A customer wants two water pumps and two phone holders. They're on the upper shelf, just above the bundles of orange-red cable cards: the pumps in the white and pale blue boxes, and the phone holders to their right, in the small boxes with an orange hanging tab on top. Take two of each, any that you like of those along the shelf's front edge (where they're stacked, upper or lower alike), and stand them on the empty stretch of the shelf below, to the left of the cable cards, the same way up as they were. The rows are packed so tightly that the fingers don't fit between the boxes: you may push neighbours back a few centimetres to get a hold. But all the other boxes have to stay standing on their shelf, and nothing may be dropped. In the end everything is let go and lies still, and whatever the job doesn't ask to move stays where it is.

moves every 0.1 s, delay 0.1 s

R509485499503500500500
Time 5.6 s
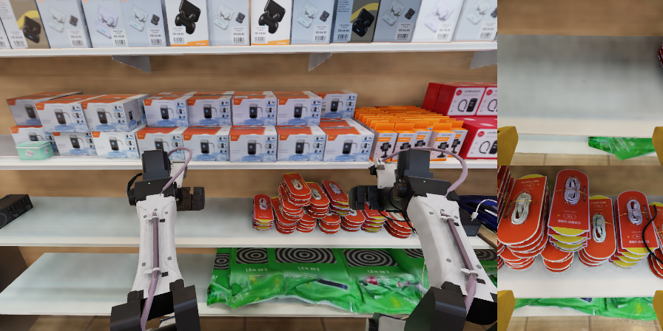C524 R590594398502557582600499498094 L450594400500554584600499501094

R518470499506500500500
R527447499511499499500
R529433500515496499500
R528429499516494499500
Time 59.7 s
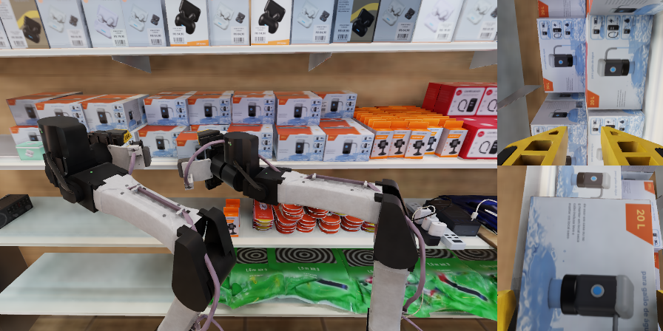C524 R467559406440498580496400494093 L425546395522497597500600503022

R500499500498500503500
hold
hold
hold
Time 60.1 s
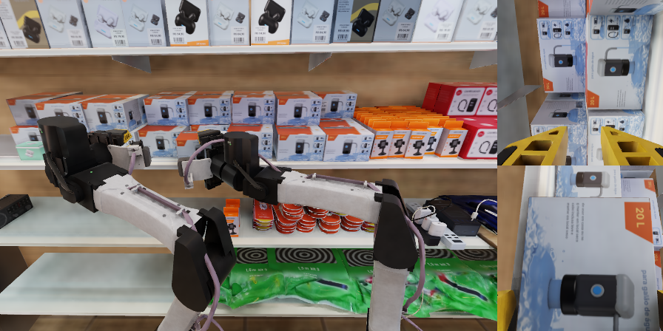C524 R467559406440498580498400496093 L425546395522497597500600503022

hold
hold
R500500500501500500476
R500500500501500500476
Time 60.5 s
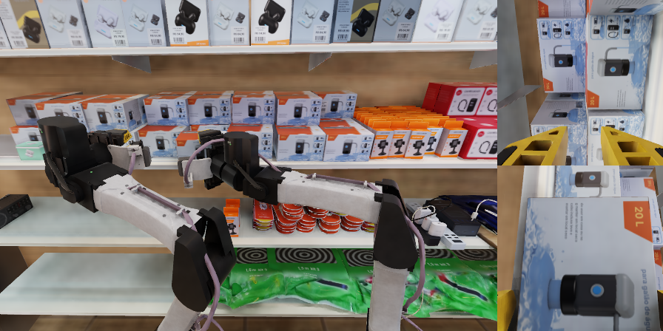C524 R467559406440498580499400496088 L425546395522497597500600503022

R500502500500500499486
R500502500500500499487
R500501500500500499487
R500495487501500499490
R501488473
R502486473502501499490
R502490461
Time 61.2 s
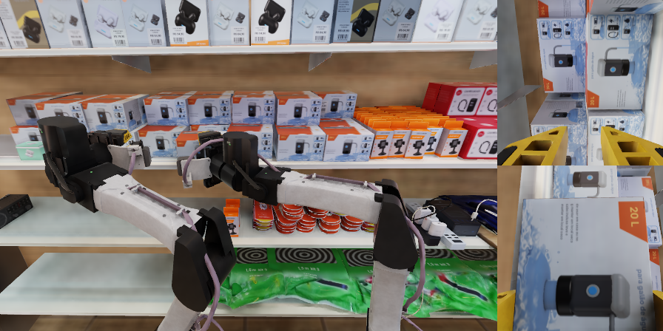C524 R467559405442498581499400496082 L425546395522497597500600503022

R502494454501499500490
R505497451
R505511465
R504525481500501501490
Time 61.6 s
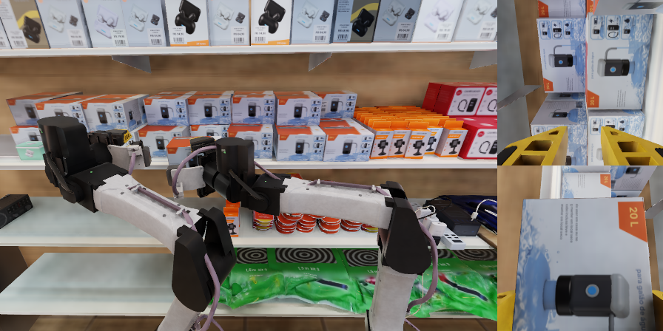C524 R464560392440499580497400496082 L425546395522497597500600503022

R504533492499502501490
R505529495499503502490
R503526495499502504490
R500527494499501505490
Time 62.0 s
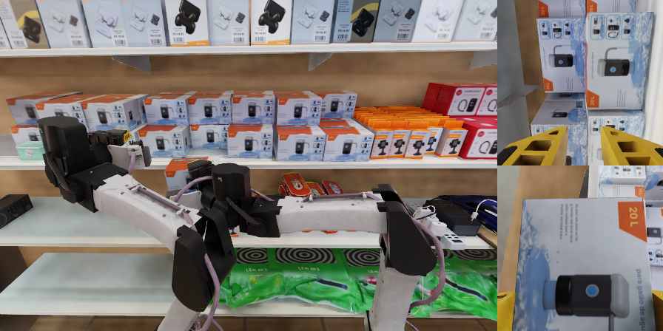C524 R463574390440502580494400498082 L425546395522497597500600503022

R494531495499501504490
R488536495
R485537495
R479532496499500501490
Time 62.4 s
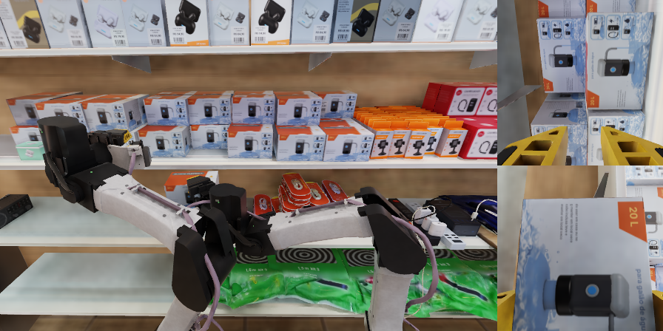C524 R460587390440501580497400499082 L425546395522497597500600503022

R474525497
R470518498
R464503499500500505490
R461488500501501508490
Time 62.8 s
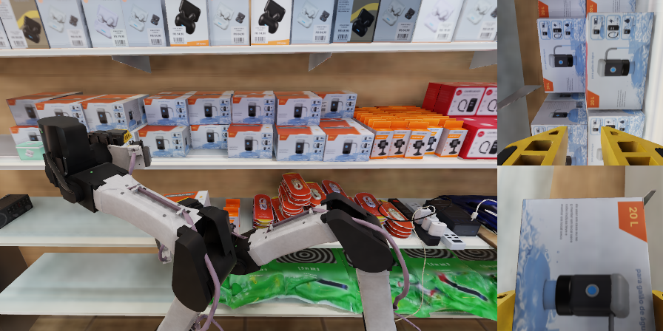C524 R451604391440507580490400501082 L425546395522497597500600503022

R459479500501501510490
R459480499501501509490
R459484499501501507490
R459487499501501506490
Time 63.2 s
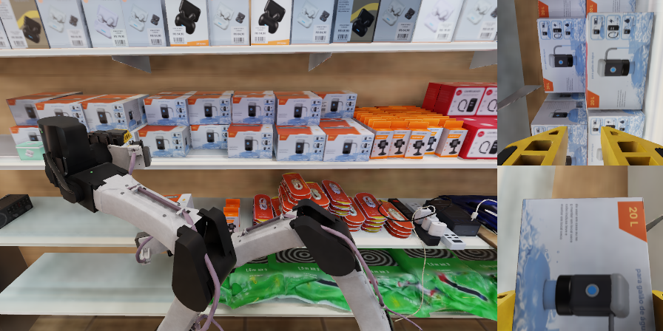C524 R437606394440506580492400501082 L425546395522497597500600503022

R460489501501501506490
R461489503501501507490
R462489504502501507490
R471496509502501507490
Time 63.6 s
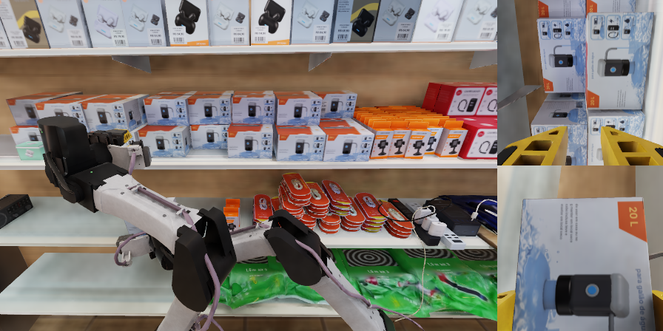C524 R423612396440506580492400502082 L425546395522497597500600503022

R479502514501501507490
R484507518501500506490
R488508521501500506490
R493507525502500507490
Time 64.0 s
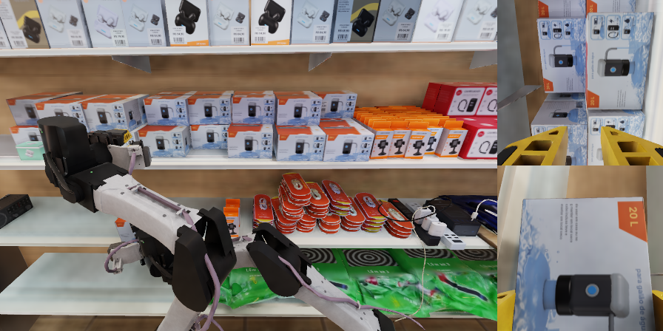C524 R415622400440507580491400502082 L425546395522497597500600503022

R496502524502501508490
R497495518502500507490
R496491510502500507490
R496489504502499507490
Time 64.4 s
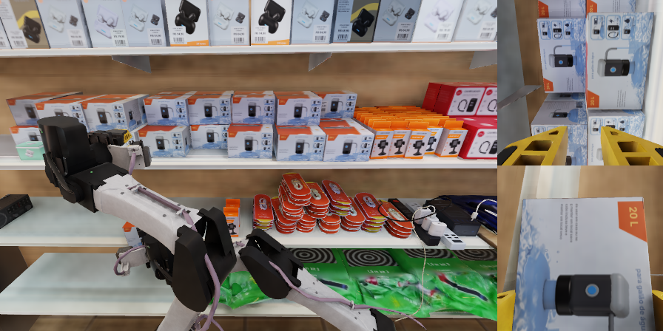C524 R415631407441507581492400502082 L425546395522497597500600503022

R496493502502499506490
R497496502501499505490
R498498502501499504490
R498500503501499503490
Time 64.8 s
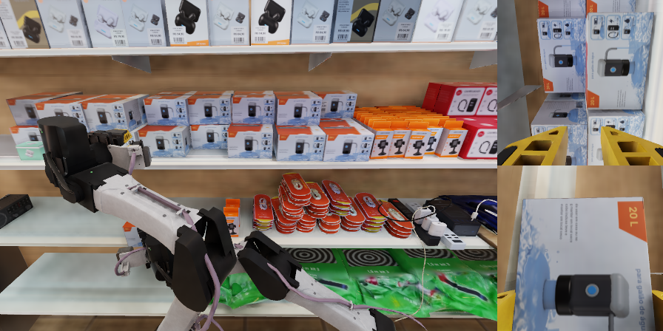C524 R415632407441504581495400501082 L425546395522497597500600503022

R498502502
R498505503
R498507503
R498507503
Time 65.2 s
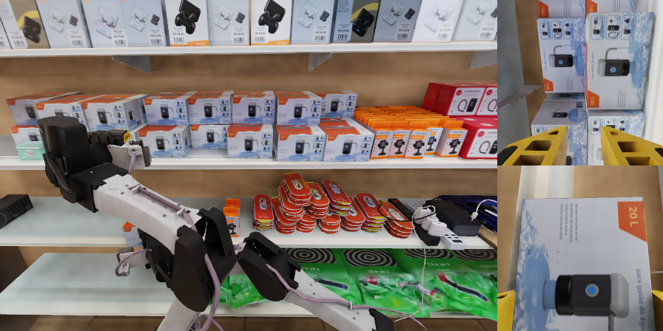C524 R415632408441502581498400501082 L425546395522497597500600503022

R498506502
R498506502
R499506502
R499506502
R499506502
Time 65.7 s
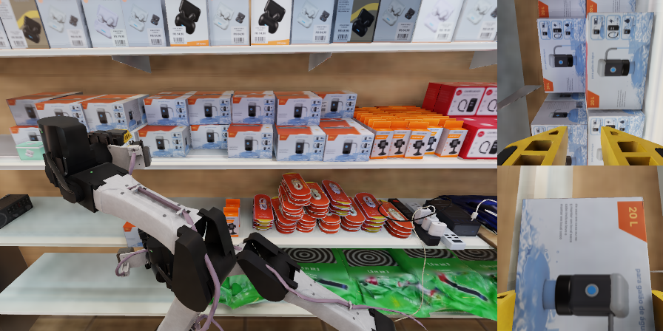C524 R414633408441501581499400500081 L425546395522497597500600503022

R499505502
R499505501
R500505501
R500504500
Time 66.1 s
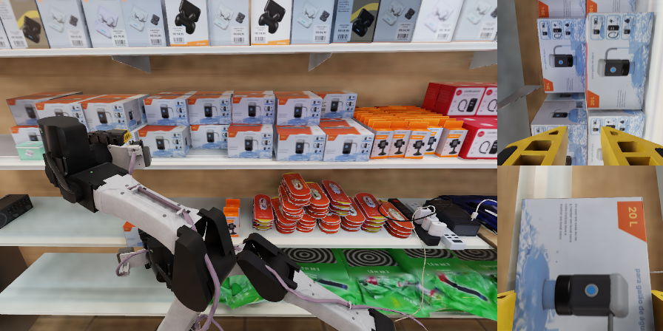C524 R414633408440501580499400500081 L425546395522497597500600503022

R500504500
R500504500
R500504500
R500504500
R500504500
R500504500
R500503500
R500503500
R500503500
R500503500
R501503500
R501503500
R501503500
R501503500
R501503500
R501503500
R501503500500500499515
R501503500500500499515
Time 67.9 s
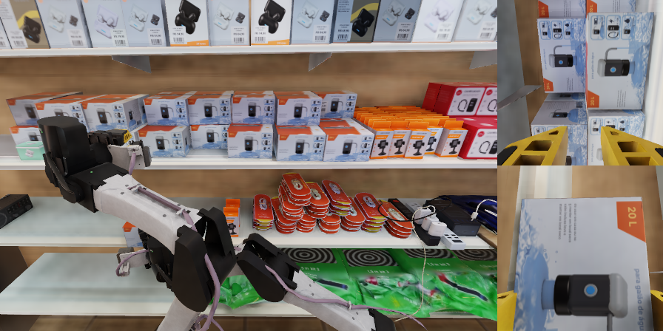C524 R414633408440501580499400500081 L425546395522497597500600503022

R500502500500500500511
R500498499
R500498499
R500498499
R499488496506499500500
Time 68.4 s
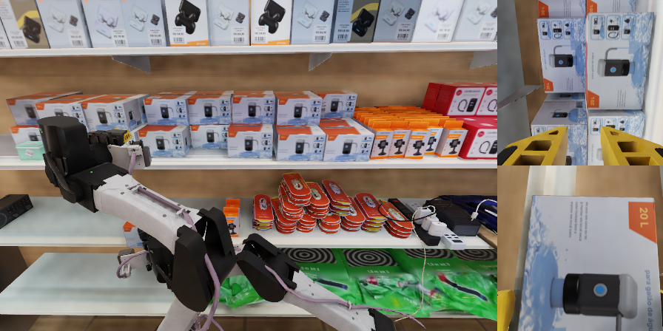C524 R414634408440502580496400499093 L425546395522497597500600503022

R498478492513498498500
R497477488519497495500
R496477485522497493500
R495486485522497491500
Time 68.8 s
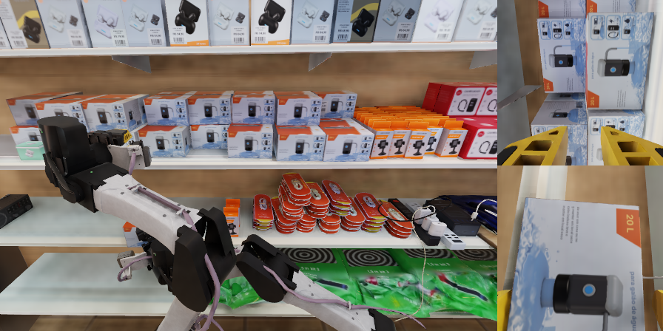C524 R414632407438493578495401488093 L425546395522497597500600503022

R495494485521497490500
R496504485516497492500
R496516486510497494500
R501523488499496499500
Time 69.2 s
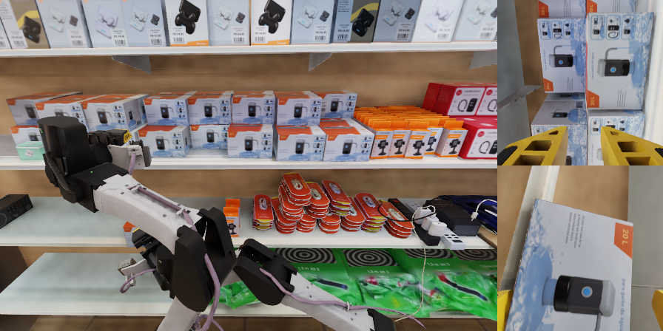C524 R414634405435485575487405470093 L425546395522497597500600503022

R505525489489495504500
R505514499482497509500
R502500509477499514500
R498485522476502516500
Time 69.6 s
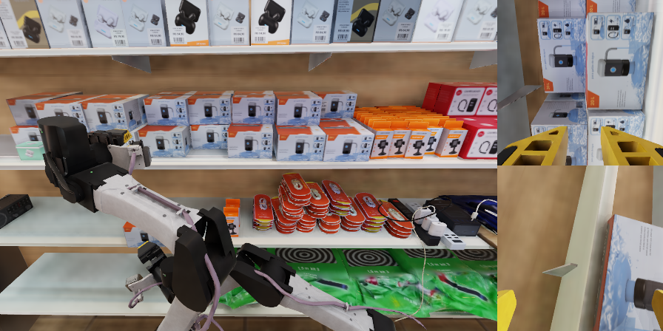C524 R416650403433497574482404480093 L425546395522497597500600503022

R497475535475505517500
R495460534482506519500
R494453528487506521500
R499451510493504518500
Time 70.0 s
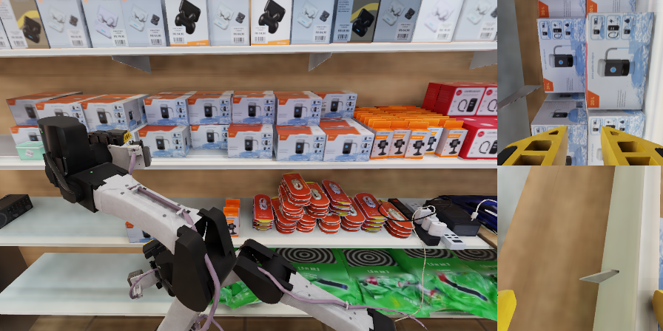C524 R415655408434513574484401503093 L425546395522497597500600503022

R504450497497502515500
R504449481500498511500
R501424476502498510500
R497425483502498510500
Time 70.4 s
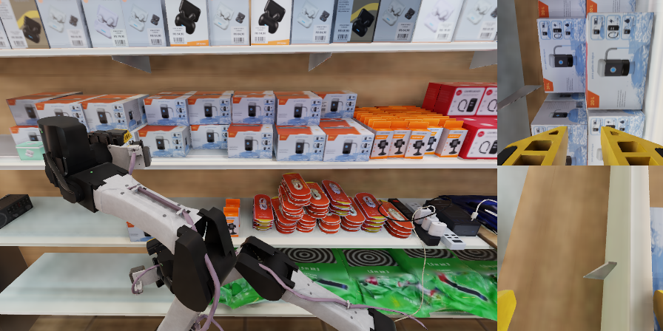C524 R417654408434514574489401508093 L425546395522497597500600503022

R493428486503499511500
R494419484504499510500
R496418485504500509500
R496421487504500509500
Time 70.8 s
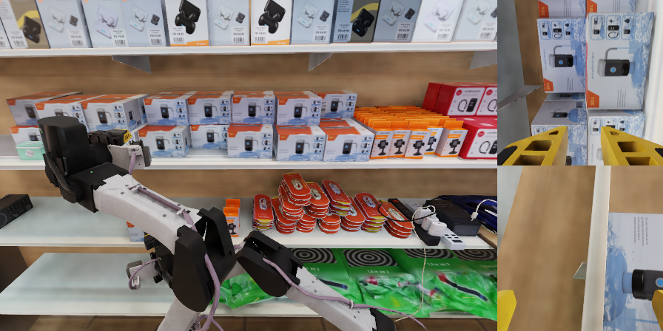C524 R417646406433513573489401508093 L425546395522497597500600503022

R497427489504500511500
R498426491504501510500
R498435492504501509500
R498435492504501509500
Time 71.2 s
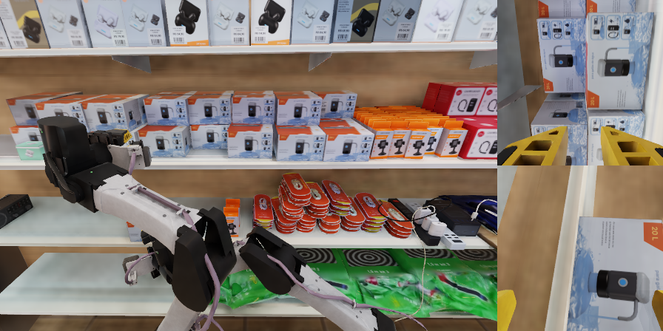C524 R416640405433512573489401507093 L425546395522497597500600503022

R497435492504500511500
R497435491504500511500
R497435491504500511500
R497436491504500511500
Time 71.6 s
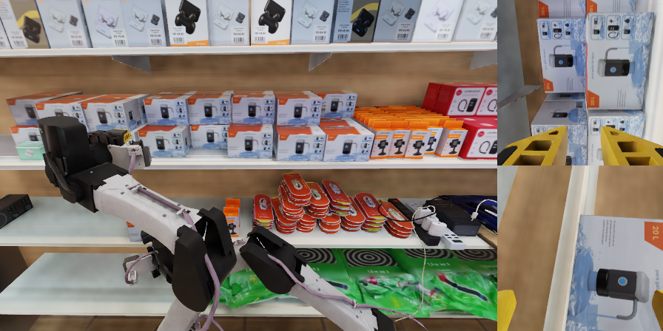C524 R417639405433512573489401506093 L425546395522497597500600503022

R497441493503500511500
R498456496502500508500
R500477500501501504500
R501498501
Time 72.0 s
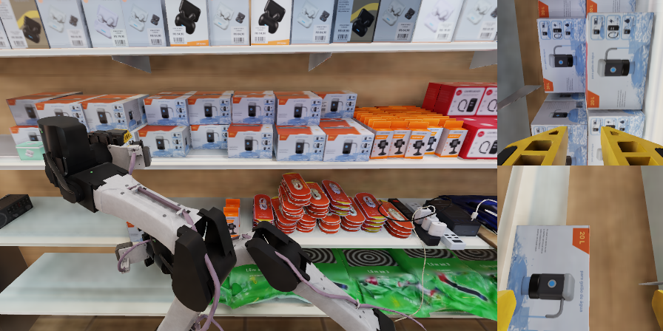C524 R415622402432503573498400502093 L425546395522497597500600503022

R500509501
R500511501
R500510500
R499510500
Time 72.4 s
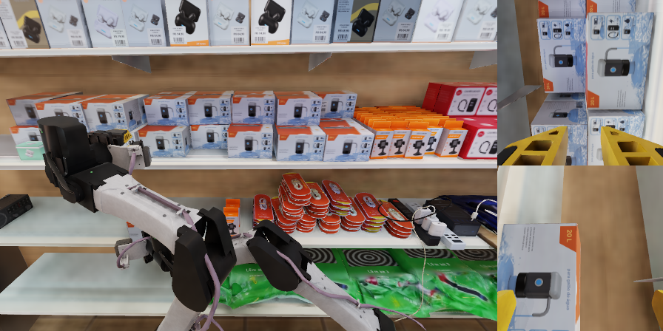C524 R416621403433502574499400502093 L425546395522497597500600503022

R499509500
R500509500
R500508500
R499508500
R499508500
R500508500
R500508500
R500508500
R500508500
R500507500
R500507500
R500506500
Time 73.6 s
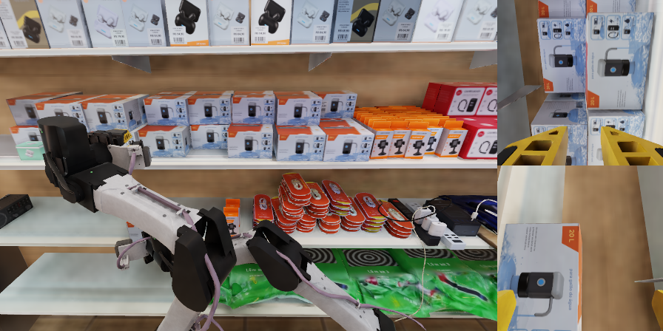C524 R416621403433503574499400502093 L425546395522497597500600503022

R500505500
R500502500
hold
hold
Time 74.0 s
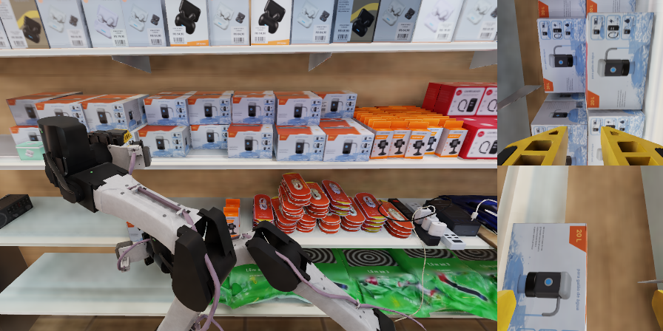C524 R415623403433504574498400503093 L425546395522497597500600503022

hold
R514494500
R528490499
R537478500
R539449500502501507500
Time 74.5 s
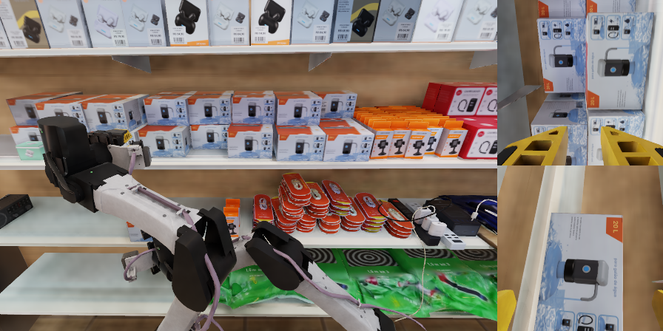C524 R420633401433510574490401505093 L425546395522497597500600503022

R541432502504501510500
R544435505504502509500
R546447507503502506495
R546456506503501505495
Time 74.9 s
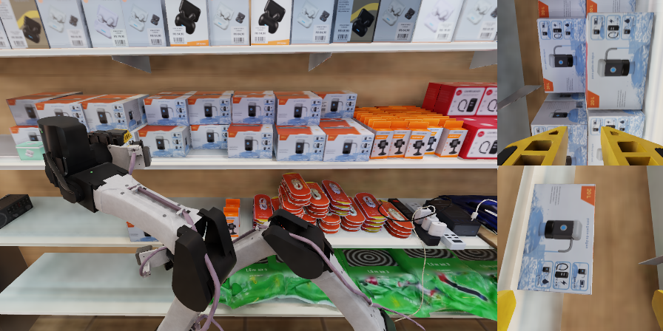C524 R433623399434507575494400504092 L425546395522497597500600503022

R546458505503501505500
R545456504503500505500 L509501501
R545455503503500505500 L518502501500502500500
R545455503504500505500 L525502501
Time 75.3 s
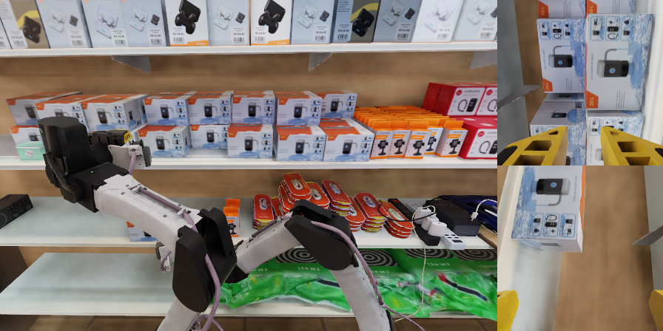C524 R447619399435507576494400504089 L426546395523497597501600502022

R545456502504500505495 L527505502501502501500
R545459502504500504495 L524509504500501500500
R545460502504500504500 L521511505500501499500
R545461501504500504500 L520511505
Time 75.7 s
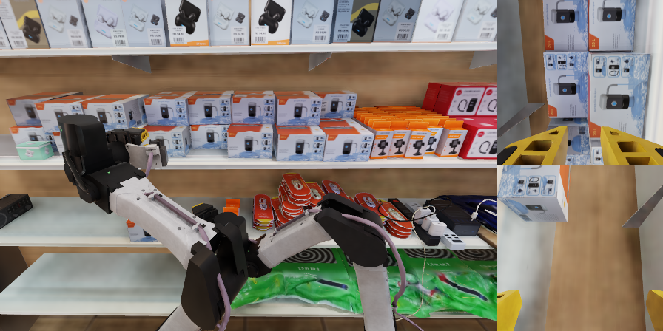C524 R461612399436506577496400504085 L438545394528497596501600503022

R545464501504500503500 L520511505500500500500
R545466500503500502500 L520510505
R545466500503500502500 L520510506500499501500
R545465500504500503500 L519510506499499501500
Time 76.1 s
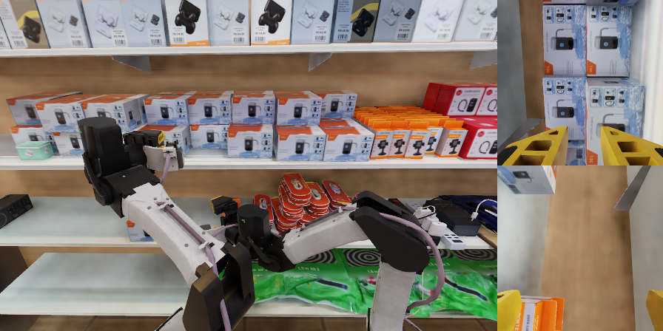C524 R476605399437505578496400503085 L448546394532496595501600503022

R544465500504500503500 L518510507499499501500
R544467499504501502494 L518510507500499502500
R543467498504501502493 L519510506
R543467498504500503500 L518512507499498501500
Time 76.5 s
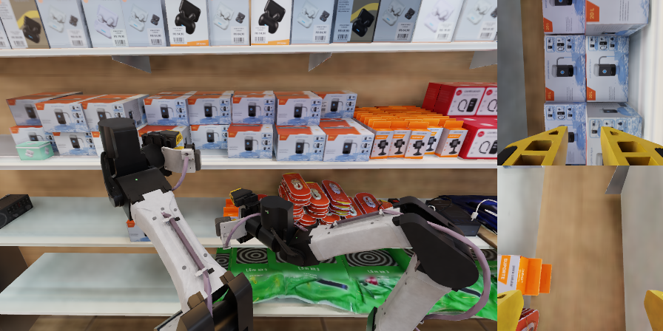C524 R489599398439504579497400503081 L459546393537496593500600504022

R543466499504500503500 L517512508499497501500
R543467498504500502500 L516512509499497501500
R542467496504500502500 L516512509499496501500
R541467496504500502495 L516512509499496501500
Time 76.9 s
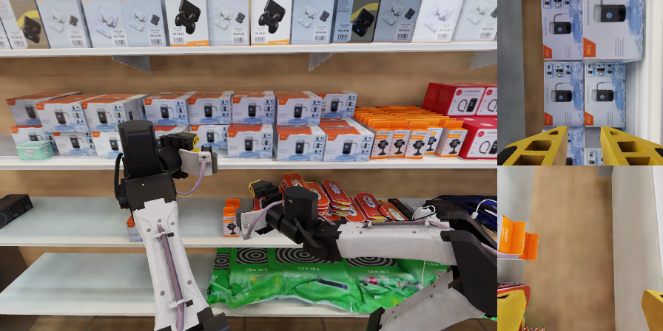C524 R503591398441503581497400502079 L470548393542496591501600504022

R540467496504500502495 L516512509499495501500
R540467496504500501500 L515512510499495501500
R539463495505500502500 L515512510498494501500
R539457494506500503500 L515513511498494502500
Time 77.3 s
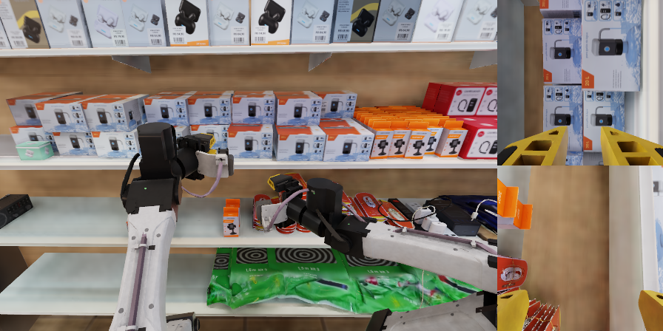C524 R517587398444506583496400504075 L480548392546495589501600505022

R539451494507500504500 L516513511498494502500
R539448493508499505494 L516514511499494502500
R538449491508499504494 L516513511499494503500
R537451490508498503500 L517513512499494503500
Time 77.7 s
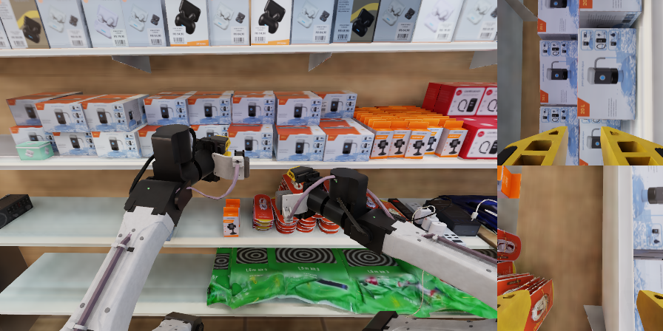C524 R530580399448506585497400505071 L489550392549496587502600504022

R536452489508498503500 L518512513499494503500
R535452488508497502500 L520514514498495503500
R534454486508496502500 L521515514498495503500
R533453484508496501493 L523515514498495504500
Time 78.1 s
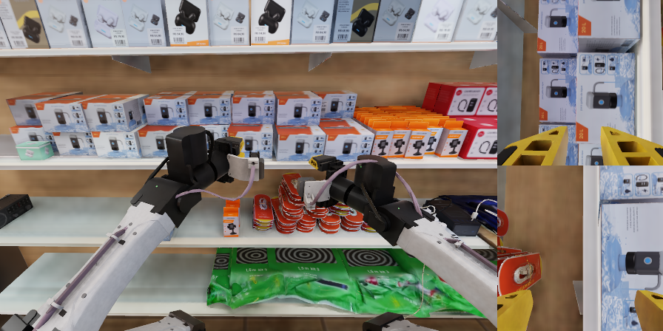C524 R545571399453504588499400504069 L498550392551495586502600504022

R530456483508495501493 L524515513499496504500
R528457482508494500500 L524515513499496504500
R525460483507494500500 L525515514499496504500
R519464484505493499500 L525514515499496504500
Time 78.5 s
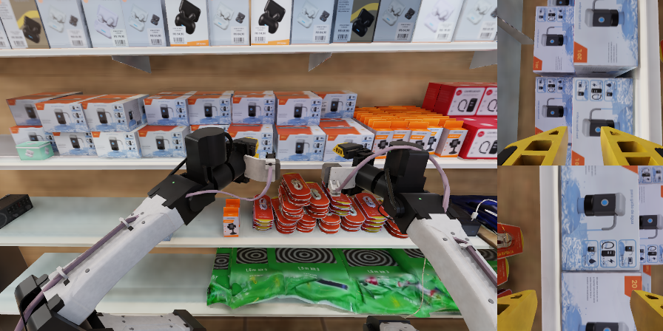C524 R559561398457499590501400500063 L507551393552495585503600504022

R513469485504493499500 L523514515499496504500
R505475486504493499500 L516512512499496504500
R502477487504494499500 L510510509499497504500
R502477489504496499500 L505505506501497502500
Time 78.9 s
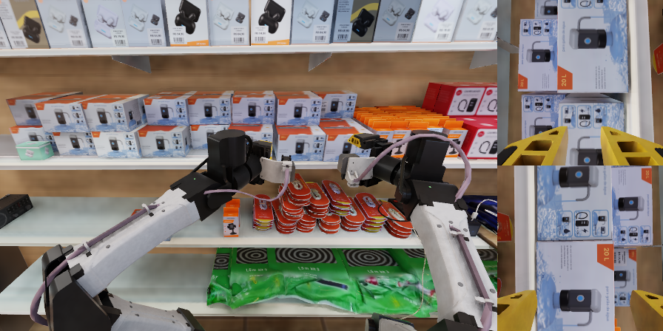C524 R566555398455499589501400499063 L515555397551499586500600502022

R504477491504497499500 L505502505501498502500
R504479492503498499500 L506504505501498502500
R503481492503498499500 L506505505500498503500
R502481491504499499500 L505503504501498502500
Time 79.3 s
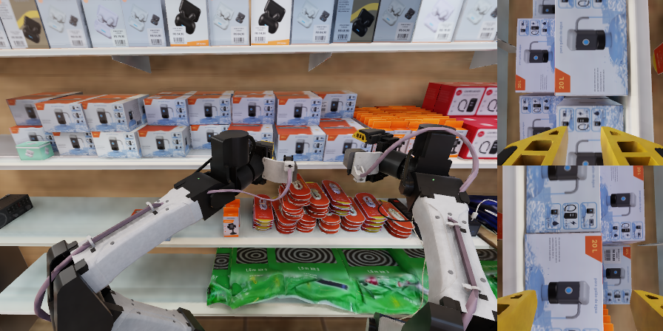C524 R569552398454498589501400499063 L516555398550498586500600502022

R502481491504499499500 L505503504
R502480491504499499500 L505502503
R501481491504499499500 L505503503
R499484491504499499500 L504503503
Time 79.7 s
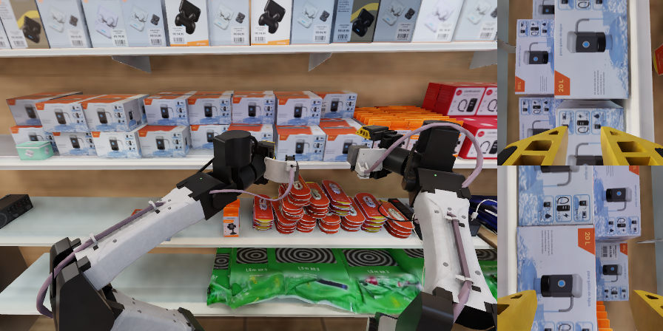C524 R571550398454498589501400499063 L517555398550498587500600502022

R497485490504499498500 L503503503
R497485490504500498500 L503502503
R497485490504500498500 L503502503
R498486490504500498500 L502503502
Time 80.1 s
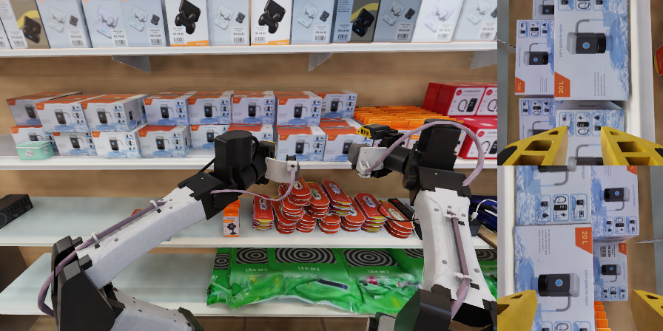C524 R571550398454498589502400498063 L517555399550498587500600502022

R498489492503500498500 L501502501
R498493493
R498496495
R499498497 L501502500
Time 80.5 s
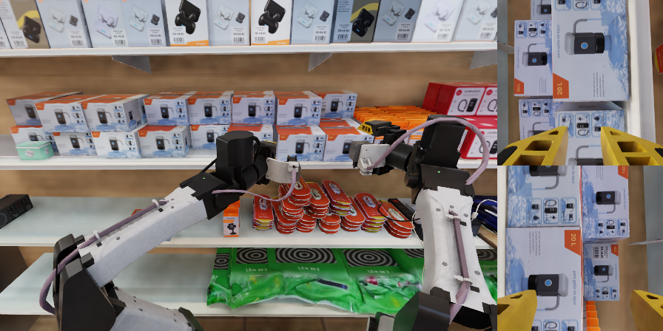C524 R570547397454496589500400496063 L517555399549498587499600503022

L501502500
L501502500
L500502501
L500502501
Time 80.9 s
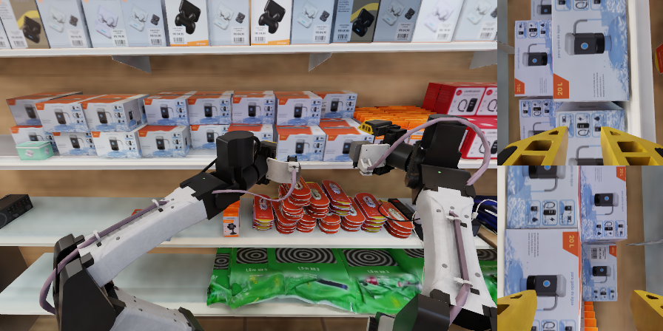C524 R570547396454496589500400496063 L518555399549498587499600503022

L500502500
L500502500
hold
hold
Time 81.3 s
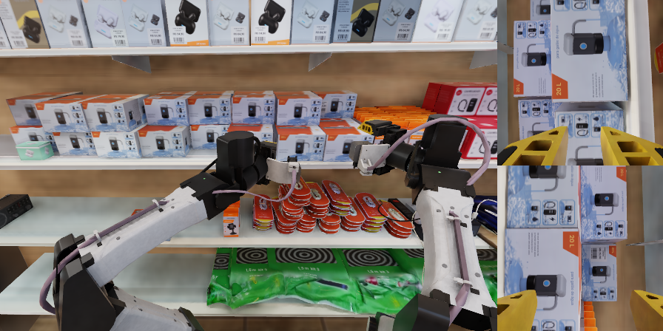C524 R570547396454496589500400496063 L518556399549498587498600503022

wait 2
R499501515
R497502530
R497504541
R500507542
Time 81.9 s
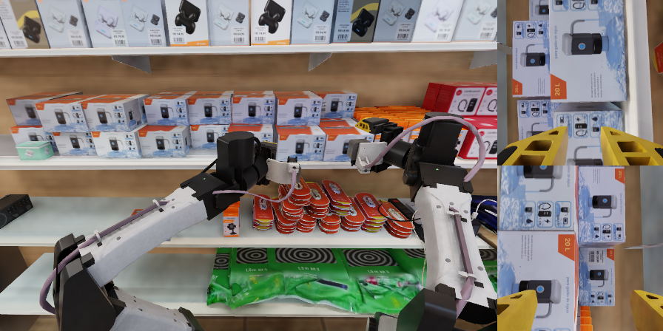C524 R569546400452495587499400494063 L518556399549498587498600503022

R502505537499503501500
R501500529
R500499525
R498497522
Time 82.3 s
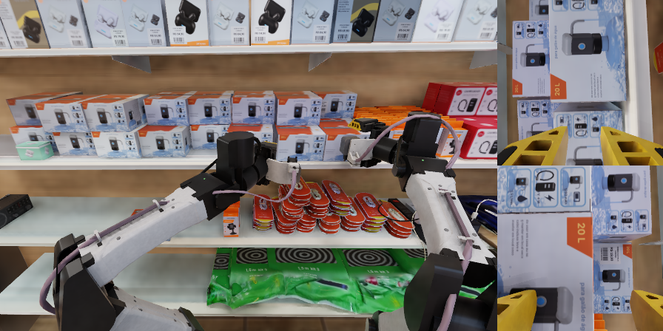C524 R570549412452498588500400497063 L518556399549499587498600503022

R499498525
R501499529501503500500
R504502532500504500500
R504503528499505500500
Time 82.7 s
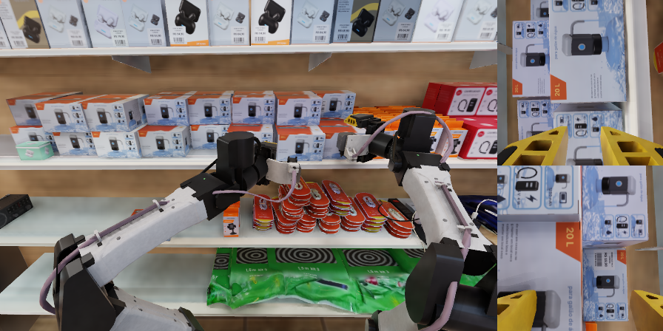C524 R569546416450496587500400495063 L518556399549499587498600503022

R505504523499505500500
R505505518500505500500
R505505515500505500500
R505505514499505500500
